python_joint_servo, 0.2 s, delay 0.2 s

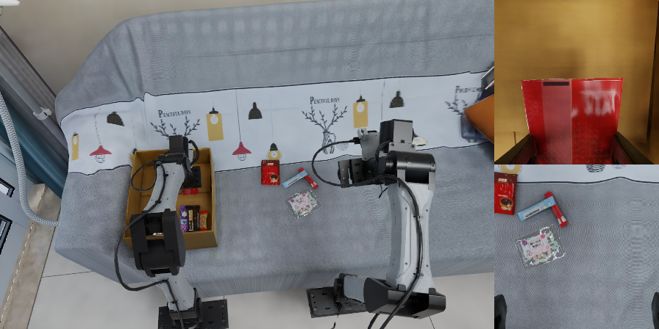R joints -13 77 98 -84 -7 -12, 273 -271 303, 48 1 -88, 2 -100 -1, 98. L joints -2 106 84 -51 -1 -2, 412 222 94, 28 1 -96, 0 -100 -1, 50. Camera -89 48 985, 53 -3 -85, -10 -99 -3
right.servo_j([-0.220, 1.336, 1.715, -1.468, -0.121, -0.208])
right.gripper.move(0.098)
left.servo_j([-0.029, 1.856, 1.459, -0.886, -0.022, -0.027])
left.gripper.move(0.050)

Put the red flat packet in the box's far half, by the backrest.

left.servo_j([-0.014, 1.891, 1.407, -0.791, 0.000, -0.003])
left.gripper.move(0.046)
